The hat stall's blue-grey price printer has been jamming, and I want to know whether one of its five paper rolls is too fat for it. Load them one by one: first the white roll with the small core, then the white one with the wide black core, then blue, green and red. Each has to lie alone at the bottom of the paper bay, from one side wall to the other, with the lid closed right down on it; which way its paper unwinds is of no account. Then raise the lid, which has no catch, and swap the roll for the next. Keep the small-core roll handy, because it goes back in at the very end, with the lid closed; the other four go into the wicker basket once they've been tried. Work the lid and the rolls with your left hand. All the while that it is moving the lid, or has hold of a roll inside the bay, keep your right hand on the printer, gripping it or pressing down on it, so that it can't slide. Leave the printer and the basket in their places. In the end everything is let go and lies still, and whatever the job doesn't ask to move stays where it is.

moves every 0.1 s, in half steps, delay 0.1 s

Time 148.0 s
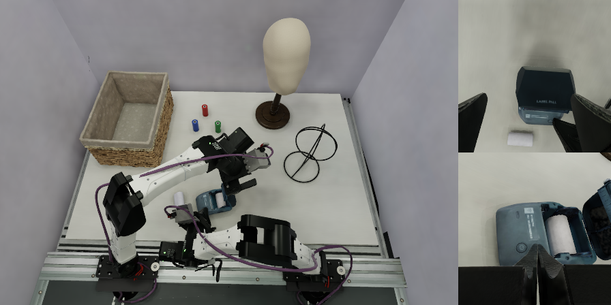C559 R477731334505520598589455504000 L501711350538591515528503404085

R509584485467500496500 L424510451466440521491
R511584486467500496500 L432506458471436517486
R511584486468500494500 L435504460472436515491
R511584486467500496500 L435506460473434514486
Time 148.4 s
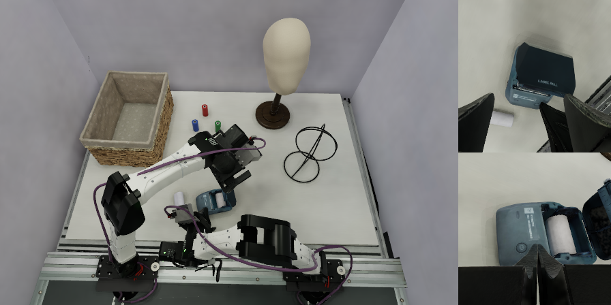C559 R477731334505520598589455504000 L493711349528595515554497416067

R509584485467500496500 L436508458474434515491
R511584486467500496500 L438514459475434513488
R509584485467500496500 L439518458475434513493
R509584485467500496500 L443522460477434511489
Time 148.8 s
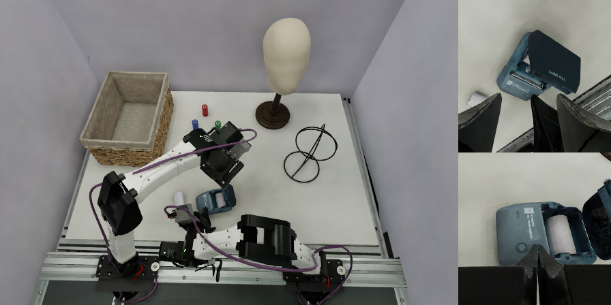C559 R477731334505520598589455504000 L489711349524596517573494432055

R511584483466500493500 L443524463478432512493
R509584485466500493500 L449524464479432511490
R511584486467500496500 L453526466482432510494
R509584485467500496500 L456530465483432508491
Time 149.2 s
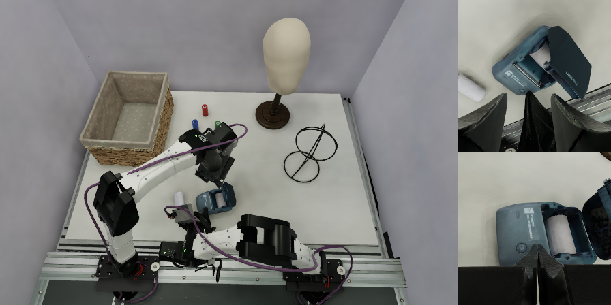C559 R477731334505520598589455504000 L485714349517597518589492456044

R509584485467500496500 L459534468486432508494
R509584485465500495500 L466542467488432504493
R511584486466500493500 L475550468491432504500
R511584486467500496500 L493550470495434504500
